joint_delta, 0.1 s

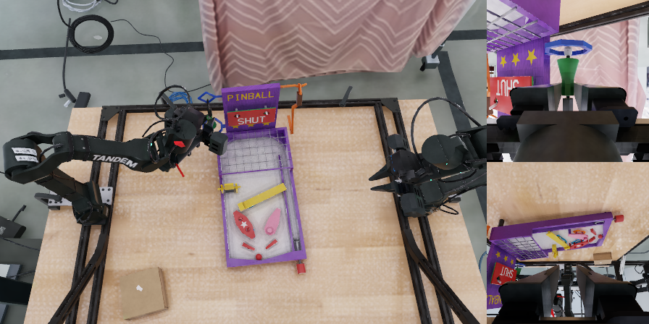R joints 8 29 48 -63 6 6, -6 -285 219, 0 72 -70, -100 1 1, 21. L joints 19 84 39 18 -37 -17, 226 121 159, 80 -47 -36, 51 86 0, 16. Camera -312 22 997, 43 1 -90, -2 -100 -2

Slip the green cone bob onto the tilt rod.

R500500500500500500499 L507516498539502515493
